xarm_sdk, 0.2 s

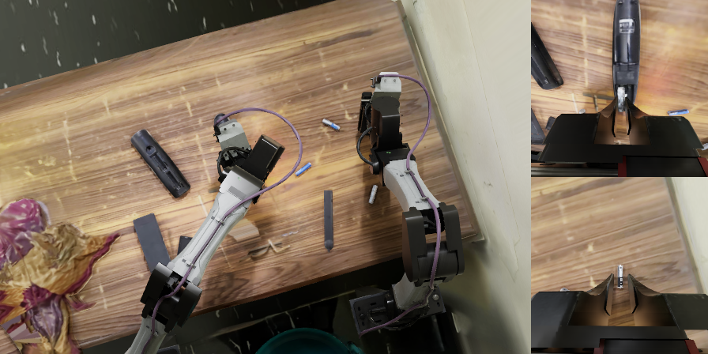R 462 -372 19, 73 -19 -65, -25 -97 0, 28. L 387 -34 36, 45 9 -89, 17 -98 -1, 13. Camera 187 -36 1438, 13 -3 -99, -25 -97 0
right.set_servo_cartesian([462.2, -372.3, 18.7, 179.8, -49.2, -14.5])
right.set_gripper_position(269)
left.set_servo_cartesian([386.8, -33.8, 35.9, -179.4, -27.6, 9.7])
left.set_gripper_position(130)

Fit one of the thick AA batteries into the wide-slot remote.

right.set_servo_cartesian([462.0, -372.3, 18.7, 179.8, -49.2, -14.6])
right.set_gripper_position(261)
left.set_servo_cartesian([387.0, -33.7, 34.5, -179.6, -27.8, 10.1])
left.set_gripper_position(0)
